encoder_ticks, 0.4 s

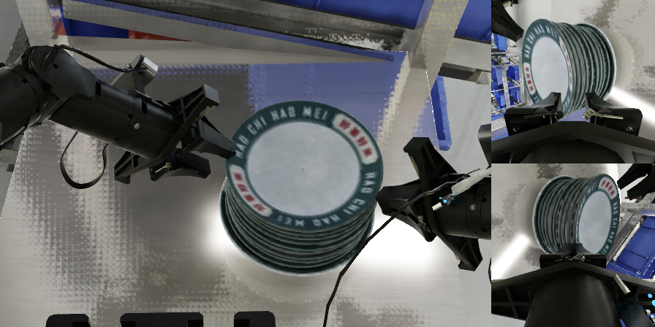R joints -15 59 -35 56 55 -2, 252 -205 155, 49 57 -66, 44 49 75, 0. L joints -25 97 -71 -55 51 -5, 311 -1 153, 10 -75 -66, -13 65 -75, 30. Camera -126 -13 762, 57 -4 -82, -1 -100 4
1877,2714,1651,2688,2672,2025,0,1766,3152,1246,1421,2629,1996,30

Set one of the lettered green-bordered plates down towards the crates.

1949,2726,1650,2690,2610,2060,0,1757,3160,1250,1412,2610,2004,30
